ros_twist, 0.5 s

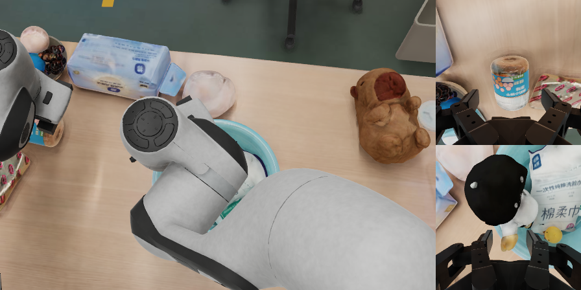R 353 159 135, 13 6 -99, -74 -66 -14, 46. L 388 442 108, 1 19 -98, -99 13 1, 85. Camera 142 27 1020, 27 5 -96, 18 -98 0

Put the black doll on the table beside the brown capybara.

right_twist: {linear: {x: 0.002, y: 0.000, z: -0.020}, angular: {x: 0.00, y: 0.00, z: 0.00}}
right_gripper: {position: 0.042}
left_twist: {linear: {x: -0.001, y: 0.002, z: 0.045}, angular: {x: -0.18, y: 0.04, z: -0.21}}
left_gripper: {position: 0.085}
